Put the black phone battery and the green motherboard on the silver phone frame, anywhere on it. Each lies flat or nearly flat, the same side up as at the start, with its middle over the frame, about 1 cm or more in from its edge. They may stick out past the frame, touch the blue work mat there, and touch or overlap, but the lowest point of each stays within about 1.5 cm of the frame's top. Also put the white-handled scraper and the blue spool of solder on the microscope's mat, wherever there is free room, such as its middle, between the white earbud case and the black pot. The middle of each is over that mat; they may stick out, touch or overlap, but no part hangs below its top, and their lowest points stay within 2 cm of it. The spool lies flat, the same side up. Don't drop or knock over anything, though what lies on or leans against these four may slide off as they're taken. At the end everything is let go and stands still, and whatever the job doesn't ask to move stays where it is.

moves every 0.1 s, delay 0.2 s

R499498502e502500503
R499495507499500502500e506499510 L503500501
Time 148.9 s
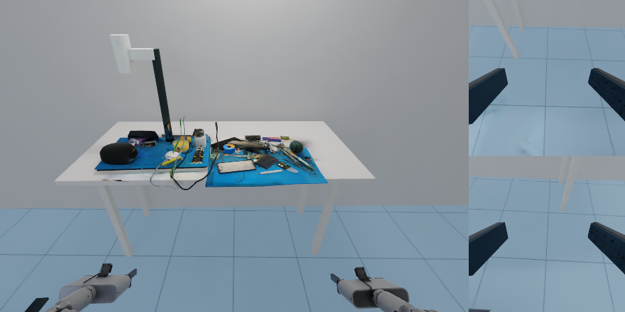C532 R603699367498569573600498505094e610644241 L397698369499567574600498503094e394644240 E500532

R496487515498500504500e512497520 L503500501
R494477522497500506500e518494530
R495469526497499507500e524490538
R497462528496499507500e528485544
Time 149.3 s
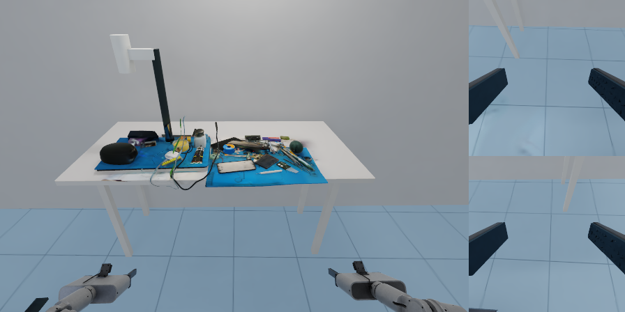C532 R601693373493570571600505505094e615642249 L397698369499567574600498503094e394644240 E500532

R501456526494501506500e532478550
R508450523492502505500e535471552
R517446518491504503500e536463552
R525441511491507501500e538456549
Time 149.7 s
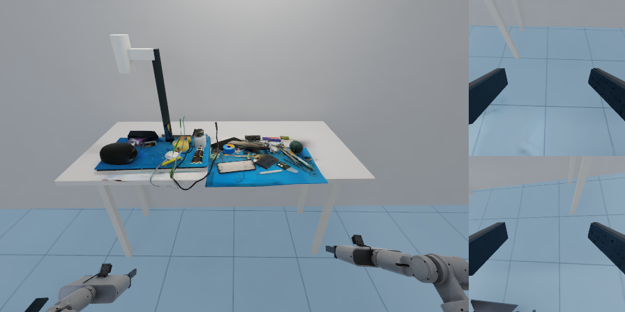C532 R600674384487575565599515503094e627633267 L397698369499567574600498503094e394644240 E500532

R534439502490509500500e539450543
R543437494489512499500e538444537
R550436485489515497500e536441530
R555436477490517496500e534440521
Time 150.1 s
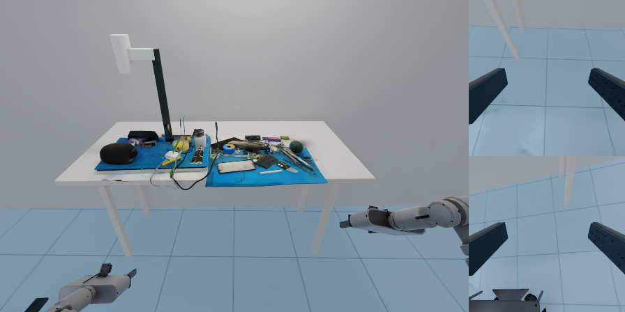C532 R612649385494584555598516487094e642613285 L397698369499567574600498503094e394644240 E500532

R557437470491519497500e533441512
R556441464492520497500e530444504
R553445460493520497500e526450498
R547451458494519497500e522456494
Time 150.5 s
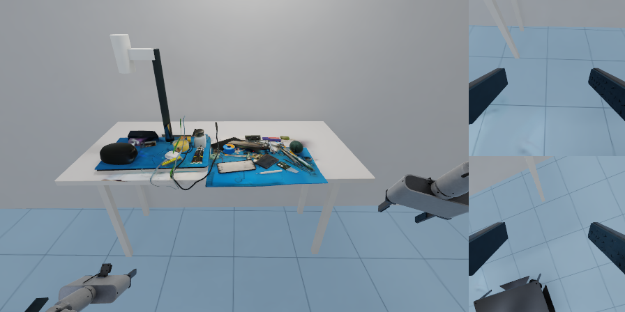C532 R635623372511590542591508459094e656590292 L398698369499567574600498503094e394644240 E500532

R539459460495518498500e518463492
R531468465496515499500e514471491
R522477473497511499500e510480492
R513487484498506500500e506489495
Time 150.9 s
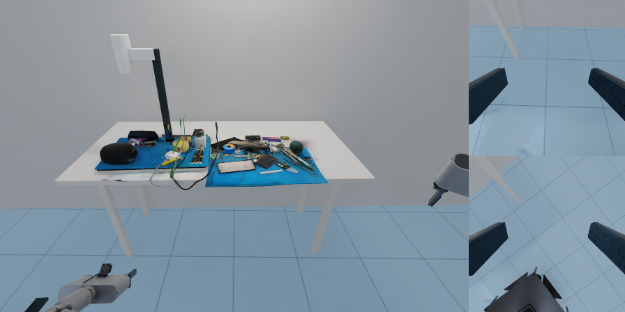C532 R652606356524592530577501436094e663575290 L398698369499567574600498503094e394644240 E500532

R505495494e502496498
R501499498
hold
hold
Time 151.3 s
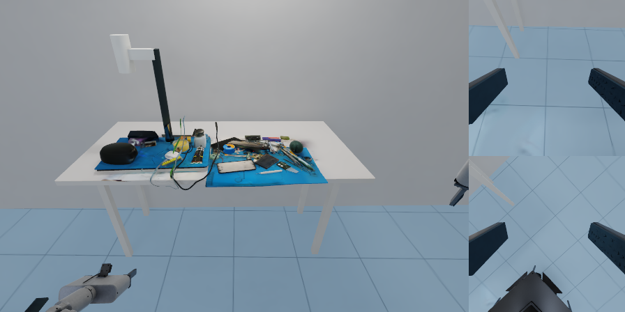C532 R655602352526592528574500433094e665570289 L398698369499567574600498503094e394644240 E500532

hold
B504503505
B507506510
B511509514
B514512516
B515513517
B515513517
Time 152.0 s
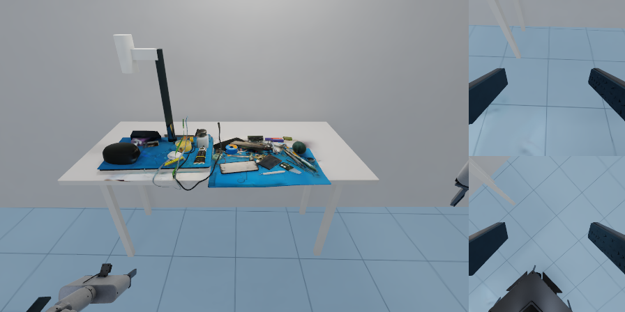C531 R654599356526593528573500432094e664567292 L397694374500567574600498502094e393641246 E500532

B515513517
B515512517
B515512517
B515512517
